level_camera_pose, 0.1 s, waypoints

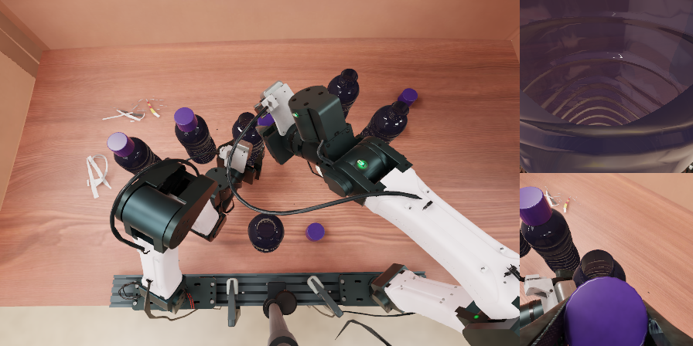R 10 524 275, -51 61 60, 76 -1 66, 45. L -42 713 309, 40 21 89, 91 0 -41, 76. Camera 787, -2 95 31, 100 2 0
R502631319449561560576499566045 L489678327540521589591500459076

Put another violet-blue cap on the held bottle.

R502634318443550565575500566040 L490678327540522589591500459070
